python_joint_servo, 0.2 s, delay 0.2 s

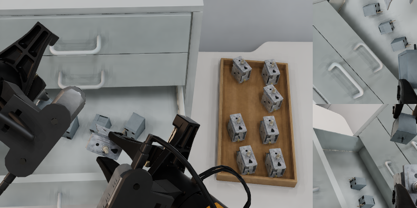R joints 56 91 -43 33 -32 -70, 288 37 287, 73 64 -25, 60 -43 67, 25. L joints -35 87 -78 3 57 103, 334 130 323, 48 -21 -85, -60 63 -50, 19. Camera -1 -3 765, 60 -1 -80, -1 -100 1
right.servo_j([0.969, 1.581, -0.750, 0.569, -0.562, -1.215])
right.gripper.move(0.025)
left.servo_j([-0.612, 1.510, -1.368, 0.060, 0.996, 1.803])
left.gripper.move(0.019)

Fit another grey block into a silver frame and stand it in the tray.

right.servo_j([0.971, 1.576, -0.747, 0.577, -0.569, -1.221])
right.gripper.move(0.000)
left.servo_j([-0.670, 1.513, -1.365, 0.066, 1.003, 1.839])
left.gripper.move(0.000)
